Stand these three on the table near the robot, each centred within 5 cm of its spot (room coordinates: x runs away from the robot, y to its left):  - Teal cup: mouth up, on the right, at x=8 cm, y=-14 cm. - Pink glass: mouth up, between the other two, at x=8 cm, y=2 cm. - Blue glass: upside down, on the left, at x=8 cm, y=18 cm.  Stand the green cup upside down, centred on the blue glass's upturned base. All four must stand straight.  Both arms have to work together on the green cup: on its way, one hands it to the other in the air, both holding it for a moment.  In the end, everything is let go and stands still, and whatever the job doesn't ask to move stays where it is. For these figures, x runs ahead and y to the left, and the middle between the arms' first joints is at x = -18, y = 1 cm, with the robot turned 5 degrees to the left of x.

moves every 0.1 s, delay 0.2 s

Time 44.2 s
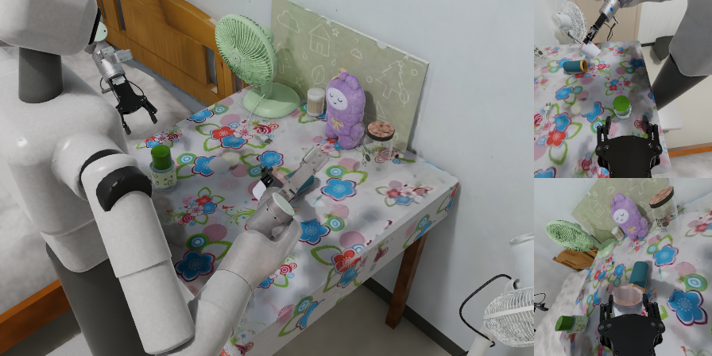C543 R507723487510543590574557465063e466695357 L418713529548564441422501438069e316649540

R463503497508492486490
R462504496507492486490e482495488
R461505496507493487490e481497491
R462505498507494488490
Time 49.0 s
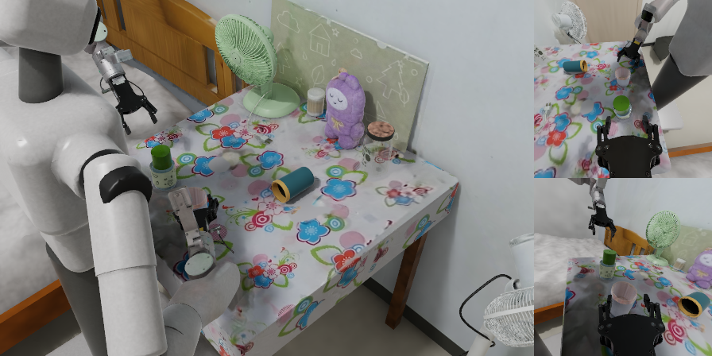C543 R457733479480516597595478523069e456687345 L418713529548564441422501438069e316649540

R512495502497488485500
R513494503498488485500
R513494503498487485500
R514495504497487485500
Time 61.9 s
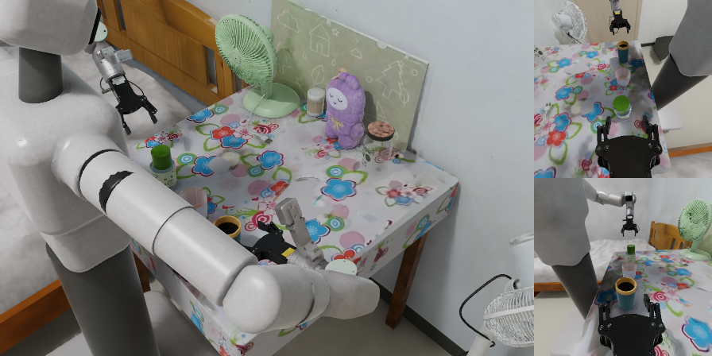C543 R490723445430522568570503571069e497654357 L418713529548564441422501438069e316649540

done
